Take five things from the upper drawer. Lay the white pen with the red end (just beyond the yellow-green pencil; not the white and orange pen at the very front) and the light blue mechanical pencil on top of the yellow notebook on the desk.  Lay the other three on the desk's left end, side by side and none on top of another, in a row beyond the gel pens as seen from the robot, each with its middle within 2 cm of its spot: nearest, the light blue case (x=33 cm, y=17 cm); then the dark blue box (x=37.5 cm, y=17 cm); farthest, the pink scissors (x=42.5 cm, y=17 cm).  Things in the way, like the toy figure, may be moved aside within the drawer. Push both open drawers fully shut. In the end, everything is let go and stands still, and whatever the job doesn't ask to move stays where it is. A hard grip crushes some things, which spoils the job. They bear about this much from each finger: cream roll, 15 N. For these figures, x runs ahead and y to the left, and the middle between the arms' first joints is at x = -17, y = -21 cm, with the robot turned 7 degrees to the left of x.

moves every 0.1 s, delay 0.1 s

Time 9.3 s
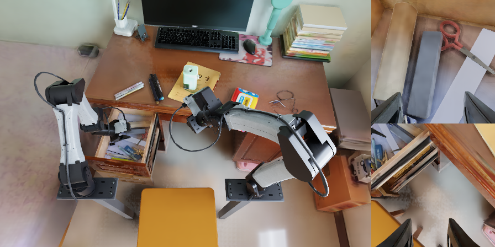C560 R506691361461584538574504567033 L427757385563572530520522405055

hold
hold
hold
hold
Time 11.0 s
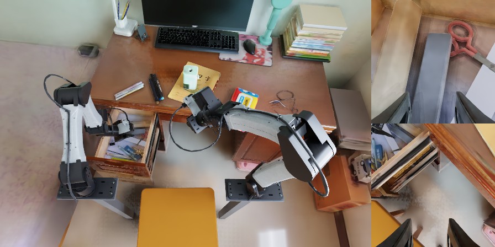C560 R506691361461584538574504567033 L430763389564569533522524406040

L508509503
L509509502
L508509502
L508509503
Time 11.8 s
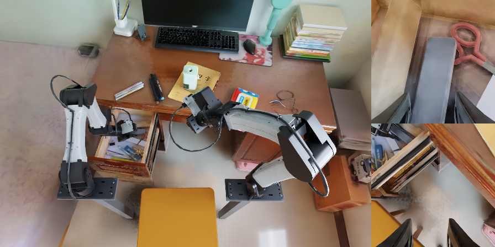C560 R506691361461584538574504567033 L433767390564569533522524406040

L503503500
L503503500
L502502499
L500502499
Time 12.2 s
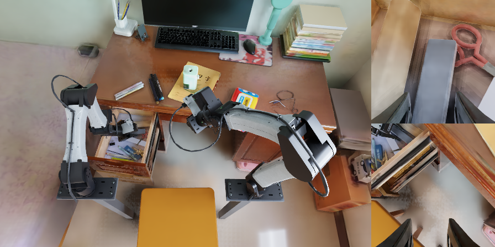C560 R506691361461584538574504567033 L433767391564569533522524406040

L500502499
L500502499
L500502499500500502485
L500502499500500502485
L499501499500500501479
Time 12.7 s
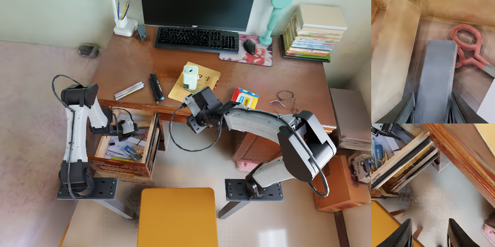C560 R506691361461584538574504567033 L434767391563570533521525406028

L499499498500500500484
L499499498500500500485
L499499498500500500485
L499492500500500500485
L499485501
L498473492
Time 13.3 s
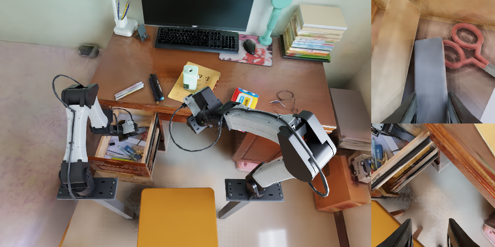C560 R506691361461584538574504567033 L434767390563571532521524405027

L497460485
L497448481
L497443479504501499490
L496458489504501499490
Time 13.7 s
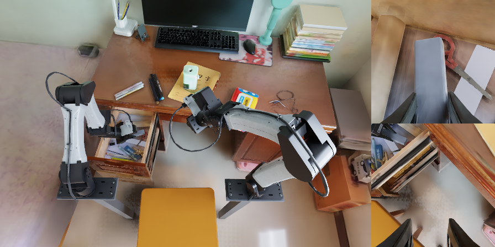C560 R506691361461584538574504567033 L434756381562572530521521405027

L496474499504501499490
L498486504504501499490
L499488502503500498490
L498488504503500498490
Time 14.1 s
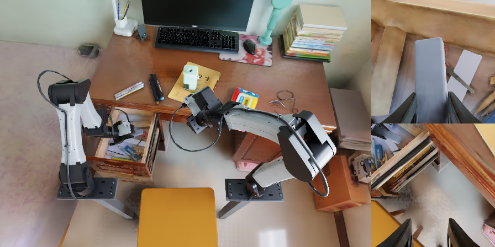C560 R506691361461584538574504567033 L433753379562573530521522405027

L498487506503500498490
L499488507504500498490
L501491504502501498490
L502496499
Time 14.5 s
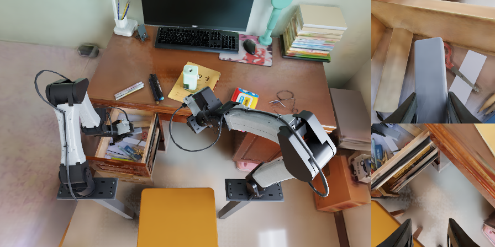C560 R506691361461584538574504567033 L432750381562571533521525405027

L501498499
hold
hold
hold
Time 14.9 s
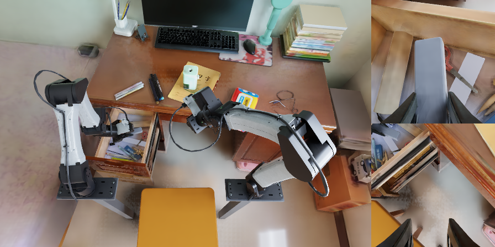C560 R506691361461584538574504567033 L433749380563571532521524405027

hold
hold
L498493492501500501490
L496485484501501501490
R491508499500498501500 L494478478502502501490
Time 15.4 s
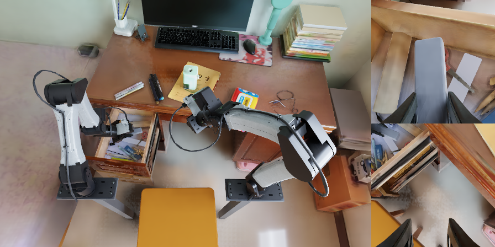C560 R506691361461584538574504567033 L432747378563571532521524405027

R482515497500496501500 L493476478502503500490
R477523493499495500500 L494476477502503500490
R477527491498495499500 L495476477503504500490
R477525493499495500500 L495474479503504500490
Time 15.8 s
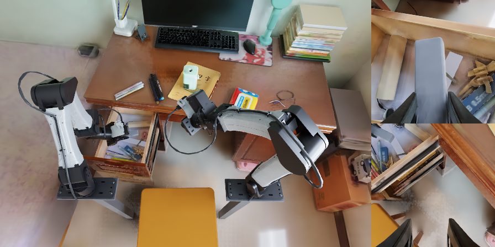C560 R498696361457582537570505571033 L429738370564571531519525405027

R477525494499495500500 L494473480503504500490
R477525495499495500500 L494471484504505501490
R476525495499495499500 L494470487505505501490
R474522498499495500500 L493469492505505501490
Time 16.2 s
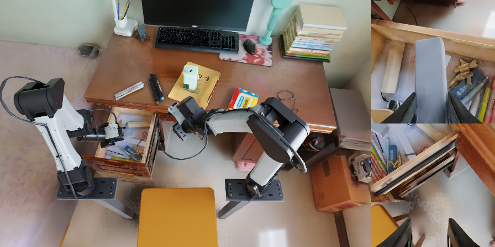C560 R490705359455583533565505576033 L427728364564570530517526405027

R470518501500494501500 L493469495505505501490
R466513505501494503500 L493469501505505501490
R465512506502494503500 L492468508505505501490
R465513504501493503500 L490468519506505501490
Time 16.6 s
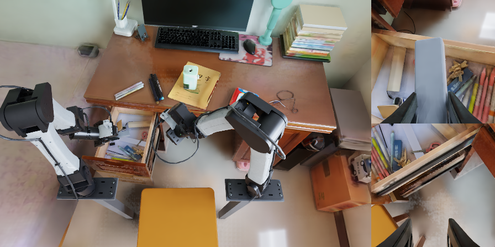C560 R482713359453583530561505579033 L425717361566570527513525404027

R465514504501493502500 L489468526507505502490
R464514503501492503500 L491470529507505502490
R464515502501491503500 L492472530506504501490
R465516500501491503500 L492474532505503501490
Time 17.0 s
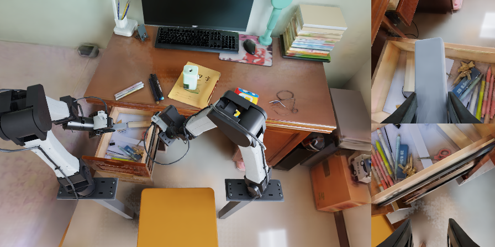C560 R473720360451582528556505583033 L422707368567569527509528405027

R465516499501491503500 L493476534505503501490
R465517499501491503500 L494478535504503501490
R465517499501490503500 L495481535503503500490
R465518498501490503500 L496486535501504500490
